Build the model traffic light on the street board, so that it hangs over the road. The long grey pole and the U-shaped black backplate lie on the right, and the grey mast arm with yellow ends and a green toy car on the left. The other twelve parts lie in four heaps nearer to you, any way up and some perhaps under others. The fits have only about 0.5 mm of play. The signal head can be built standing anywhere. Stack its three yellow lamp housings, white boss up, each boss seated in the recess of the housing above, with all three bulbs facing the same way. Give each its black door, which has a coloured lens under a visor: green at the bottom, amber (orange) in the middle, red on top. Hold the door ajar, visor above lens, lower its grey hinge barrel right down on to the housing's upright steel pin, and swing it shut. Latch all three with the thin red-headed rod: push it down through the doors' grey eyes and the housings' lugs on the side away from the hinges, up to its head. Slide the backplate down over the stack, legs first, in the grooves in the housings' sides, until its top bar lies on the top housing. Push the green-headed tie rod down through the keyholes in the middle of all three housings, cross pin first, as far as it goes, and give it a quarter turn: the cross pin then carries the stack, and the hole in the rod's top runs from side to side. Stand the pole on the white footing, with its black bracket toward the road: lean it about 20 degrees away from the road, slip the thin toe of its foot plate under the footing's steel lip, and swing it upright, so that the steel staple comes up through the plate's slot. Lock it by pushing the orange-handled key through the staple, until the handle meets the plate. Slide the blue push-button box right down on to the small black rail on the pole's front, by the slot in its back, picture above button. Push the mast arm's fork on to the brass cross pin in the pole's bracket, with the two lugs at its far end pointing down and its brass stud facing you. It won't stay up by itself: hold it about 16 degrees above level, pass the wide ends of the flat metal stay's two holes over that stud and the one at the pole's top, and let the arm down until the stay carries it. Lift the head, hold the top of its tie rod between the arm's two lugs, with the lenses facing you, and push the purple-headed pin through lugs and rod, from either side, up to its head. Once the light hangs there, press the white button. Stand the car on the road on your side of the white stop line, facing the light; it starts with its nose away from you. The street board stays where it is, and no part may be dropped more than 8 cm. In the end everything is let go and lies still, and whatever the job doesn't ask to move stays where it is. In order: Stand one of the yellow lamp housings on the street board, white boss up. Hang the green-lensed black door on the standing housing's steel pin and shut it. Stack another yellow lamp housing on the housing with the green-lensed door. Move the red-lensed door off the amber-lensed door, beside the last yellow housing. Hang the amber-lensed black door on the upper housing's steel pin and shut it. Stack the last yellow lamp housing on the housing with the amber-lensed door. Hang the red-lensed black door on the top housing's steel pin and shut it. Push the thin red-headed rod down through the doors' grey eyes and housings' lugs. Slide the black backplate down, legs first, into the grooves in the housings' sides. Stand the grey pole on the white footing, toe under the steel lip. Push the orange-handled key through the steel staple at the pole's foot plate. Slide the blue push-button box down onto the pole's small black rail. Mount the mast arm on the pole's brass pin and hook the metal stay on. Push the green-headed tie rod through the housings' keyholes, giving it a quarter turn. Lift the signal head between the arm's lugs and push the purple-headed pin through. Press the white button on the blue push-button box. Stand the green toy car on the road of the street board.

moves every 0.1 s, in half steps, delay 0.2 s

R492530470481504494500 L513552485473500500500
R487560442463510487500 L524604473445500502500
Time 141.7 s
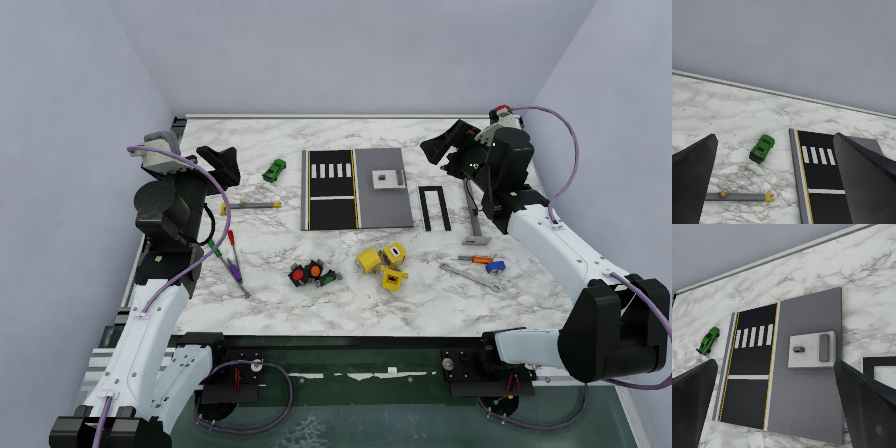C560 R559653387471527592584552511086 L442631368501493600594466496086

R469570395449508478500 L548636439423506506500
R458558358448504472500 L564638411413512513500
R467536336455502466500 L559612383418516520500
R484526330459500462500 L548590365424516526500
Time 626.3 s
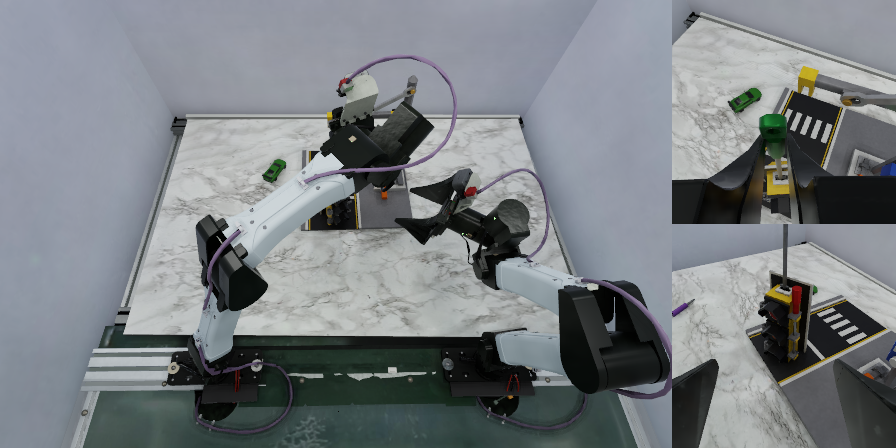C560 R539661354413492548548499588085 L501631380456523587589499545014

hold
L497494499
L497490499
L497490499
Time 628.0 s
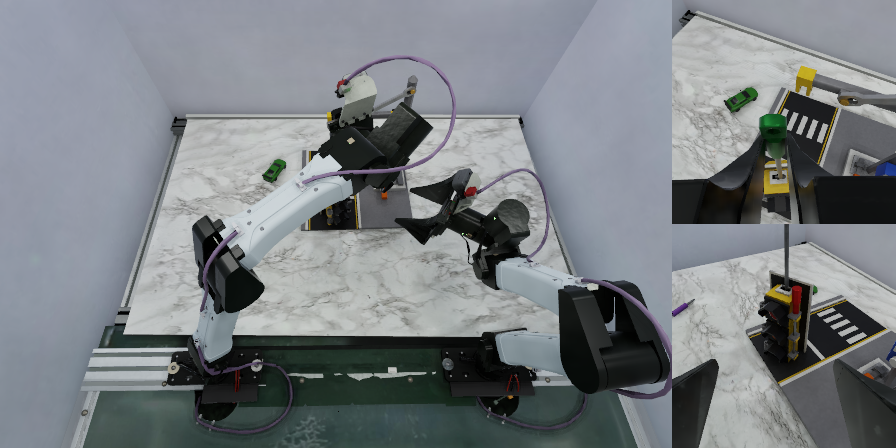C560 R539661354413492548548499588085 L501631380457523587590497544014

L499512503
L500512500
L501516502
L498518501
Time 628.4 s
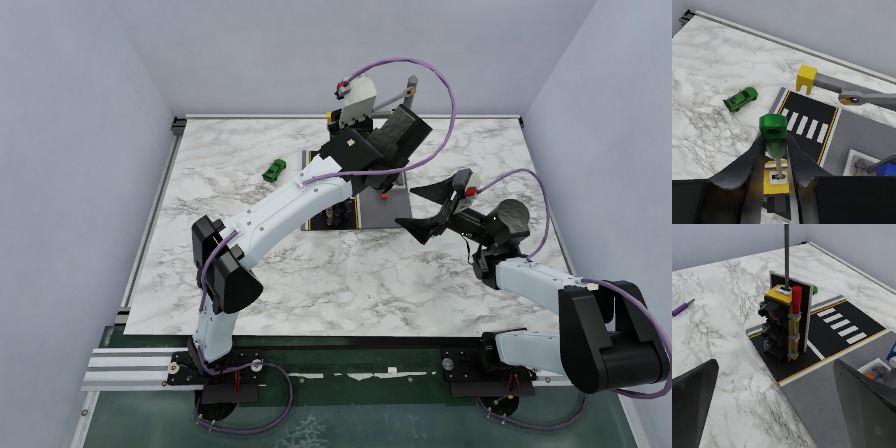C560 R539661354413492548548499588085 L501631380457523587589497545014

L498518501
L501518502
L502518504
L502518504
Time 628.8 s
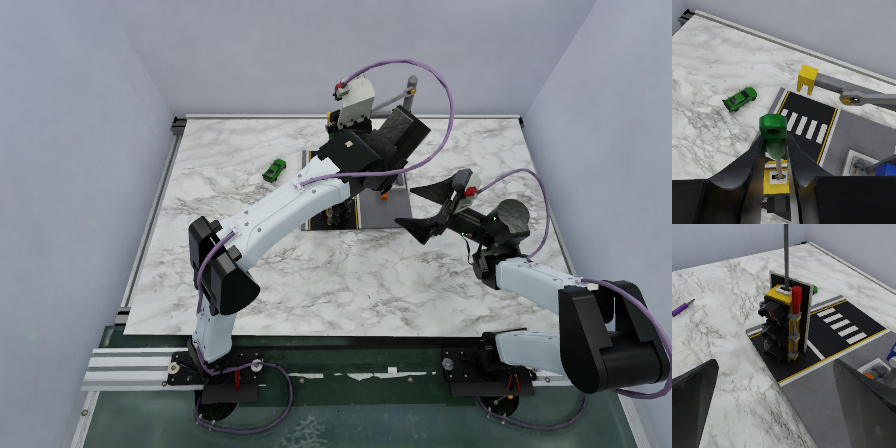C560 R539661354413492548548499588085 L501631379457523588589495545014

L502518504
L504518503
L504516503
L504516503
L504516503
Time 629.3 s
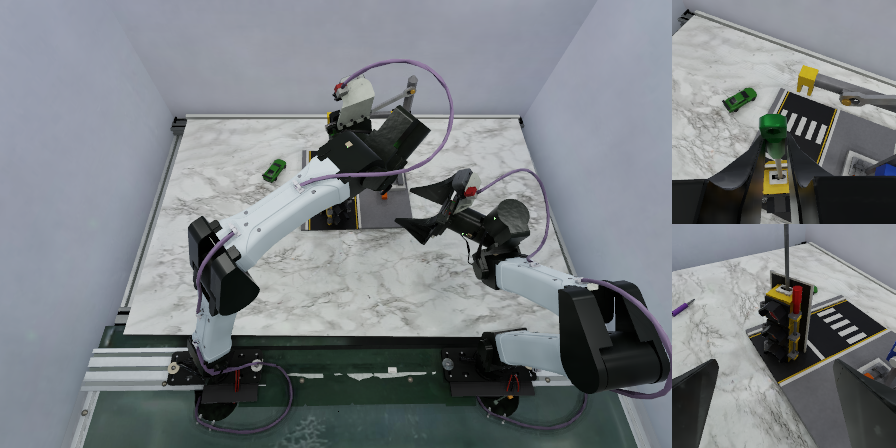C560 R539661354413492548548499588085 L501631380457522588589495545014

L504516503
L504516503
L504516503
L504516500
L504516500
L504516500
L503512501
L503506501
L502504499
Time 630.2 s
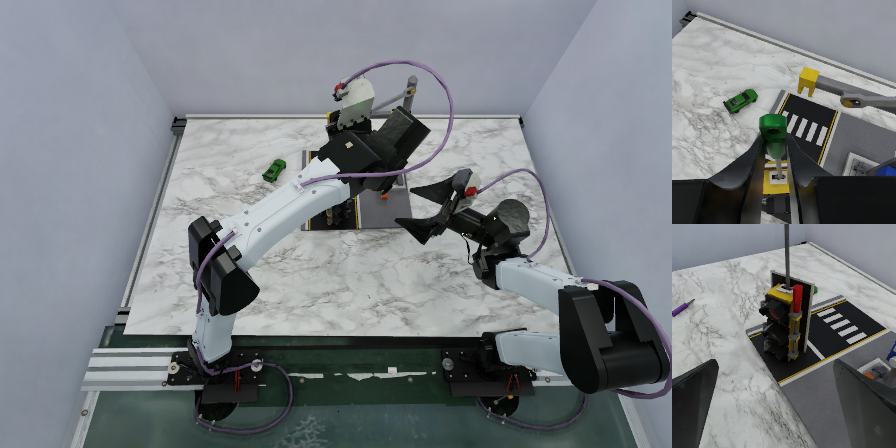C560 R539661354413492548548499588085 L501631380457522588589495545014

L502500499
L499500498
L497498499
hold
hold
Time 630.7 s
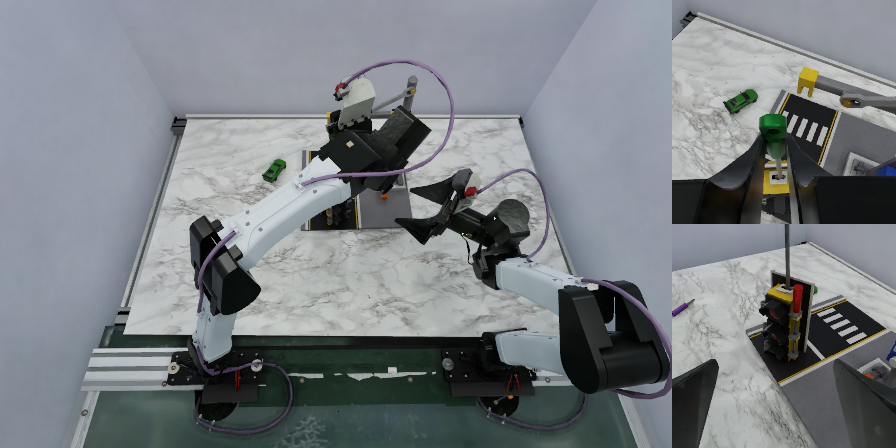C560 R539661354413492548548499588085 L501631380457522587589496545014

hold
hold
hold
hold
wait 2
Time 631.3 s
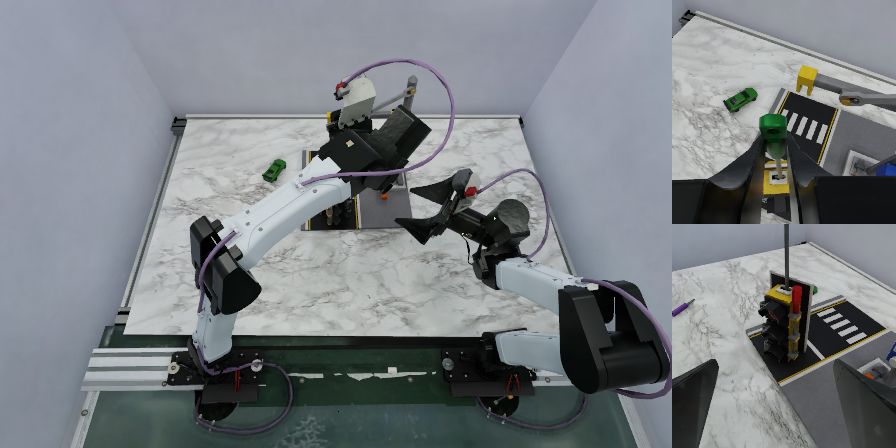C560 R539661354413492548548499588085 L501631380457523588589496545014

hold
L497496499
L497498499
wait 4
L499496498
L497494499
L496494497
L494494496
L494494496
L494494496
L494494496
L494494496
L494494496
L494494496
L494494496
L494494496
L496494497
L497496499
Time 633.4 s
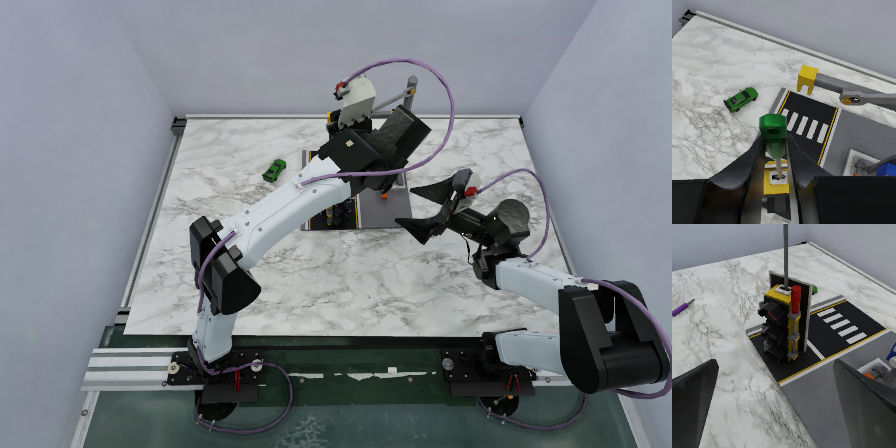C560 R539661354413492548548499588085 L501631379457523588589496544014

L497496499
L497496499
L497496499
L497496499
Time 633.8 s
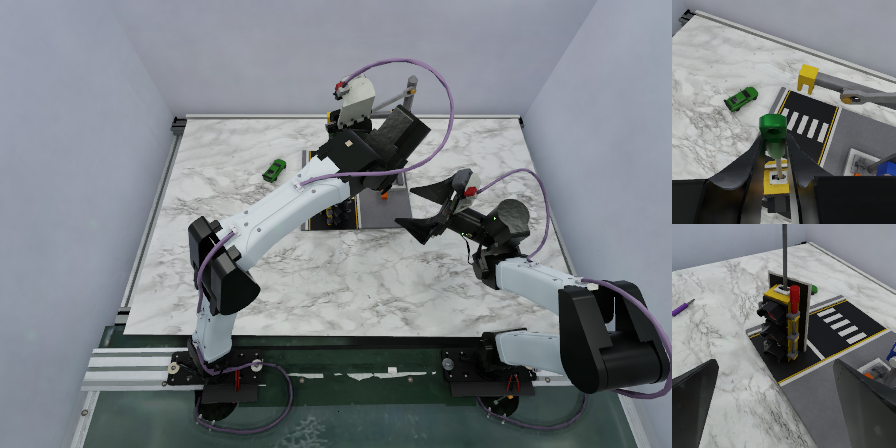C560 R539661354413492548548499588085 L501631379458523588590497544014

L497496499
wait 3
L500496500
L498494501
L500492500
L500490500
L500490500
L501488502
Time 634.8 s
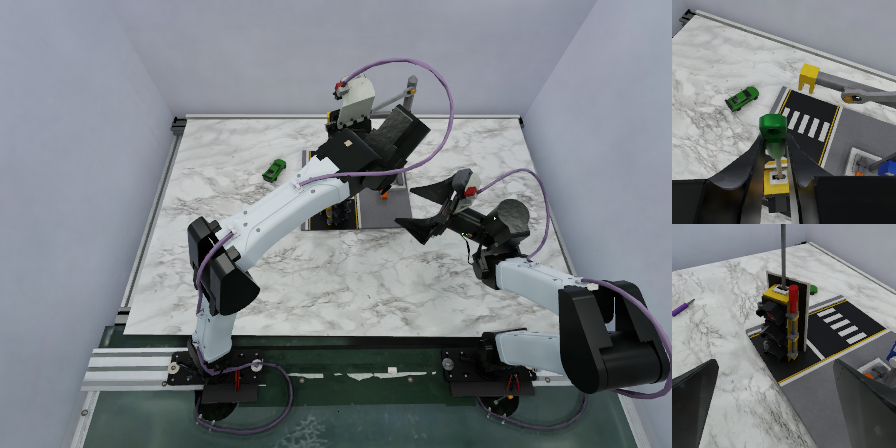C560 R539661354413492548548499588085 L500631379458524587590498544014

L504488505505500496490
L505488506506500495490
L506484508507498492490
L506484508509498491490
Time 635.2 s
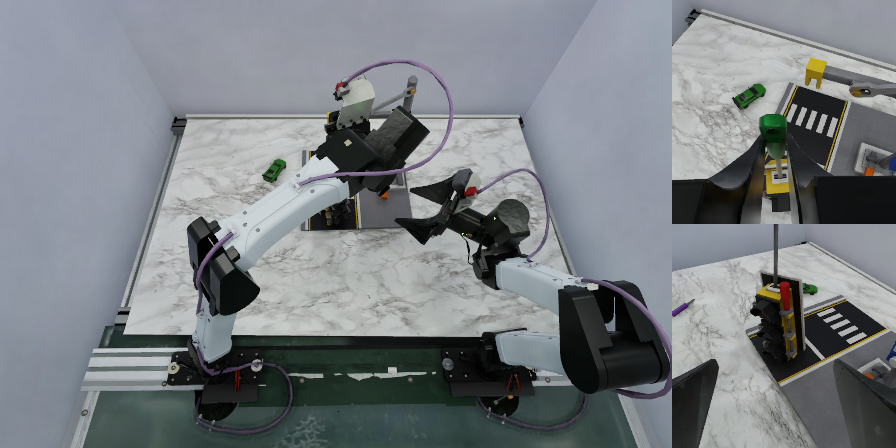C560 R539661354413492548548499588085 L500632378458525587590502543014

L506484508511498490490
L506484508509498491490
L505486506510498493490
L499490503505498497490
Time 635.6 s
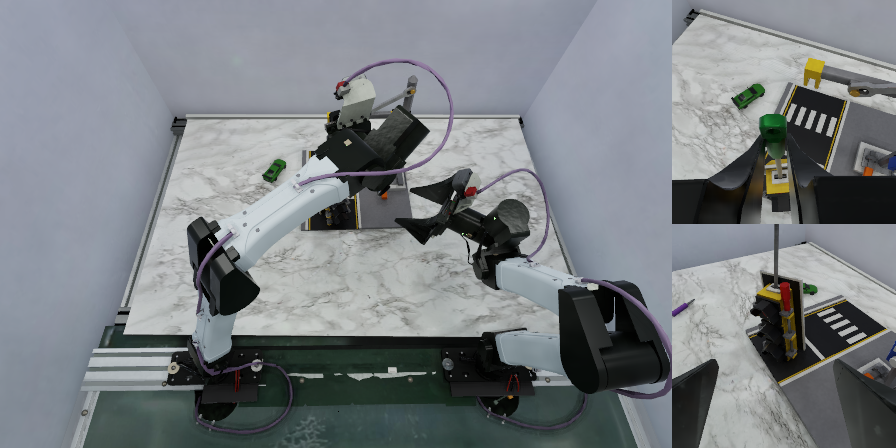C560 R539661354413492548548499588085 L500631379459525588590500543014

L498492501
L496494500
L496494500
L496494500
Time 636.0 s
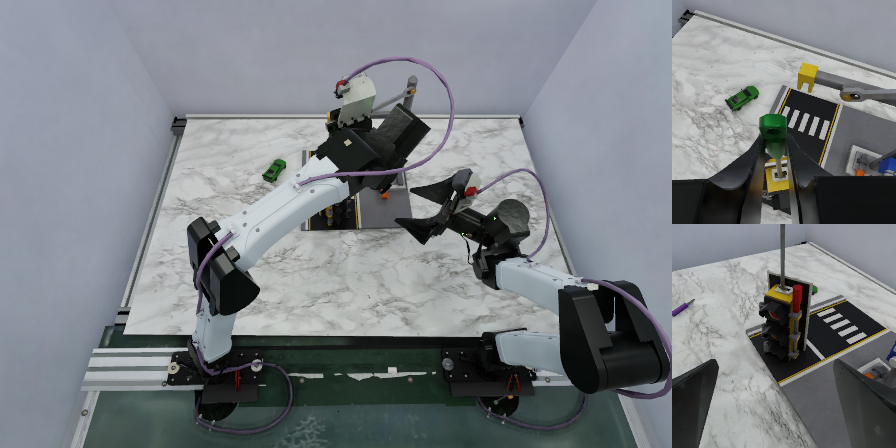C560 R539661354413492548548499588085 L501631379459524588590498543014

L496494500
L495496498
L497496499
L497498499
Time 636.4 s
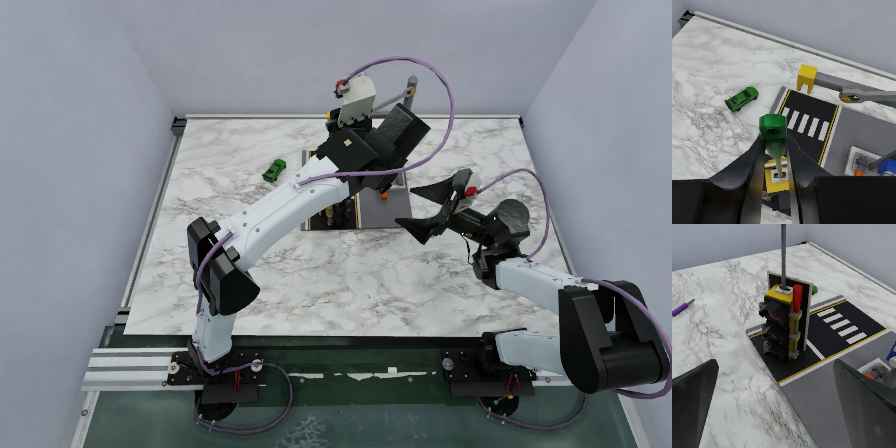C560 R539661354413492548548499588085 L501630379459524588590498543014

hold
hold
hold
L500498500
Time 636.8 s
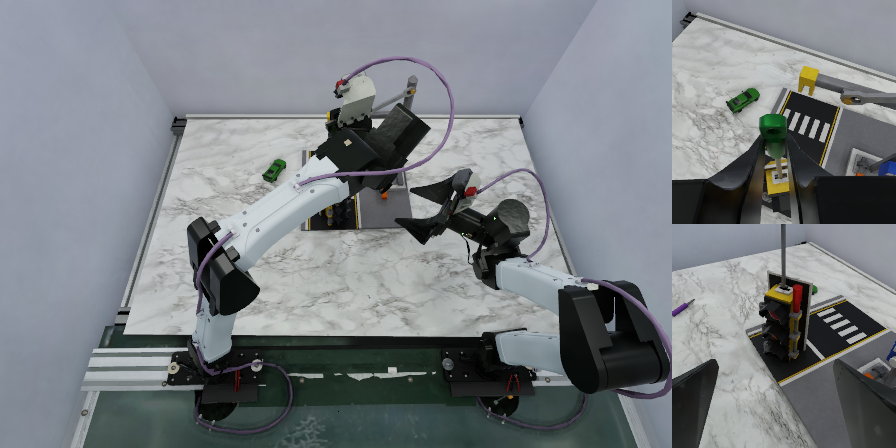C560 R539661354413492548548499588085 L501630379458523588590498544014

hold
L500496500500498500490
L502496499500496500490
L502496499500494500490
L503502501500492500490
L509522505497492504490
L512538505494492505490
L512542505492494506490
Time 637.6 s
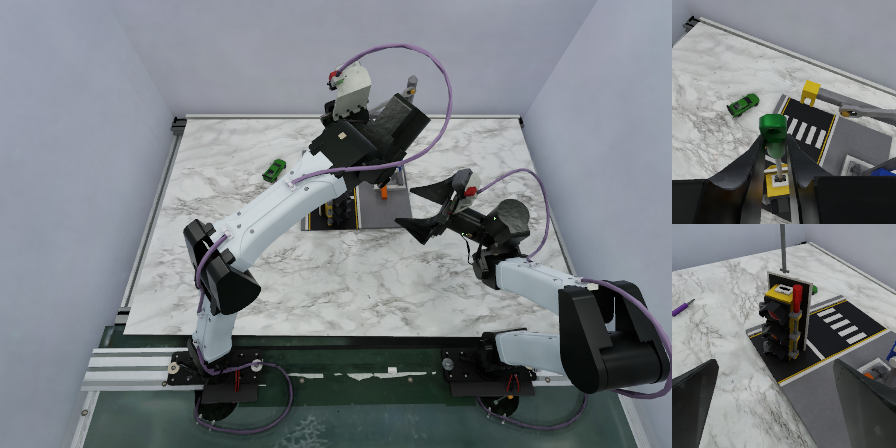C560 R539661354413492548548499588085 L499624378456522587588493546014

L511536504494494505490
L508530503495496504490
L508526503496498506490
L508526503496498506490
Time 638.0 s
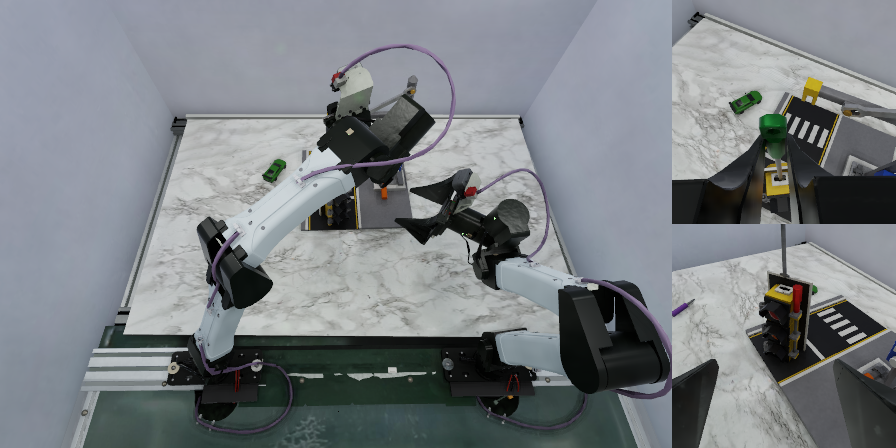C560 R539661354413492548548499588085 L499626379454523586587494549014

L508520503
L507516501
L505506502
L500492500
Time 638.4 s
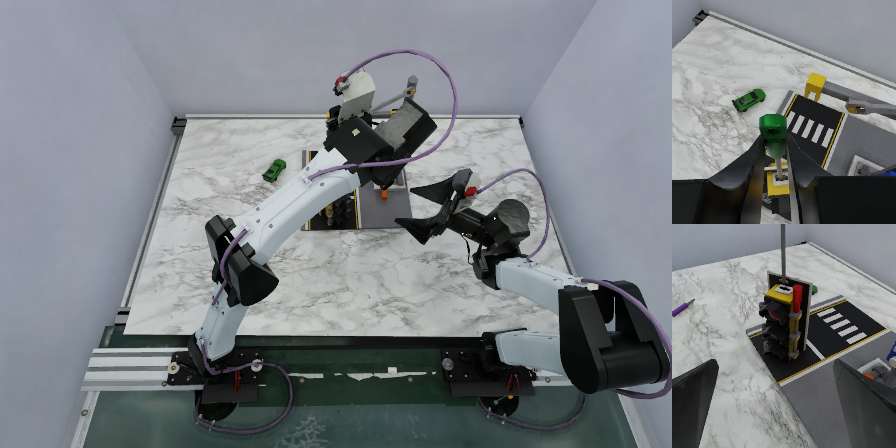C560 R539661354413492548548499588085 L500630380452523585587499550014

L499486498
L499490498
L499490498
L500494500
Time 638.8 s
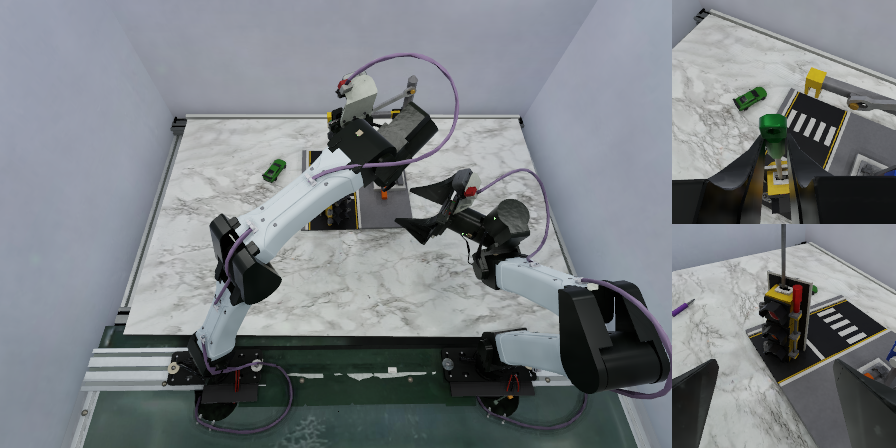C560 R539661354413492548548499588085 L500630380452523585587498550014

L500496500
L500496500
hold
hold
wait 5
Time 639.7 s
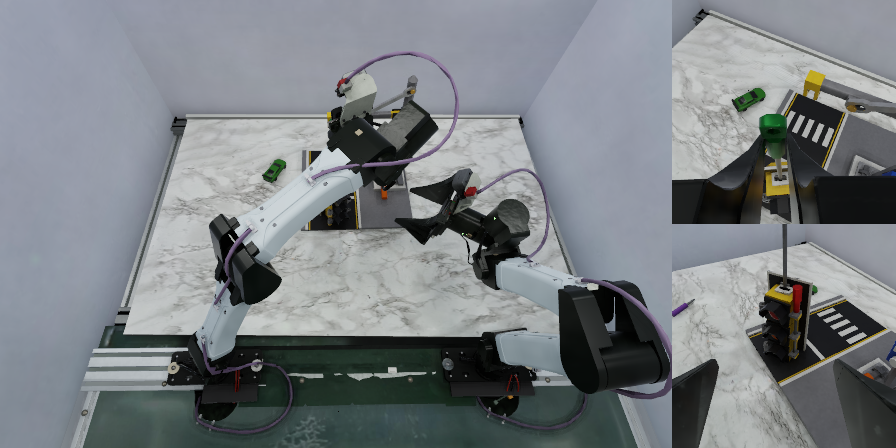C560 R539661354413492548548499588085 L500630380452523585587497550014

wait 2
L498498496
L497498495
L499498494
L498500492
L498500492
L498500492
L498500492
L498500492
L498500492
L497500495
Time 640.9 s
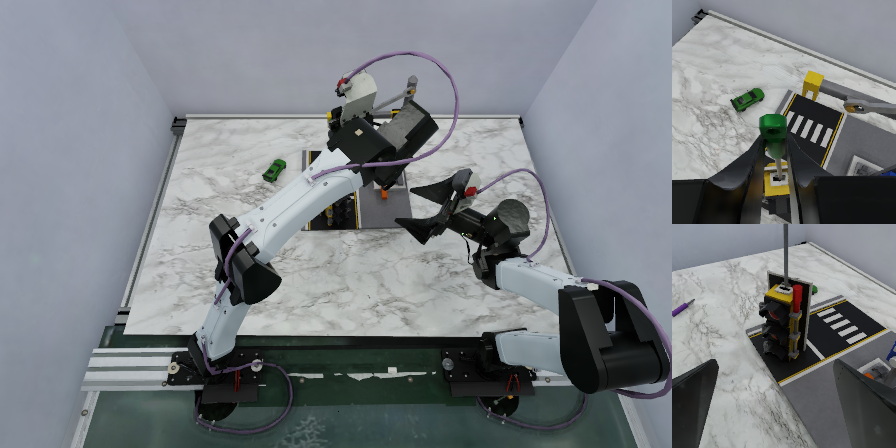C560 R539661354413492548548499588085 L500630380452523585587497550014

L498500496
hold
hold
hold
